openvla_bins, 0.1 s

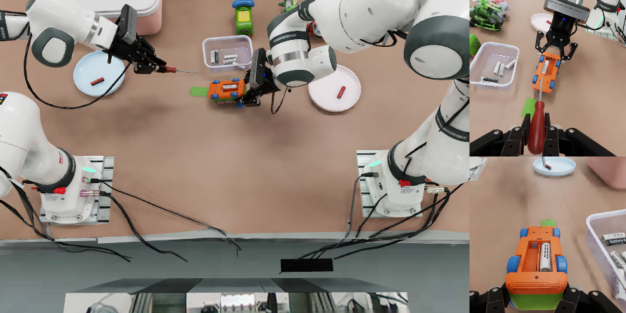R 13 -222 1082, -72 11 69, 12 -95 28, 61. L -226 -279 966, 71 25 66, 12 87 -47, 23. Camera 1030, -1 -28 -96

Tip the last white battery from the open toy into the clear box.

128 124 117 118 125 137 61 115 113 132 131 130 128 1
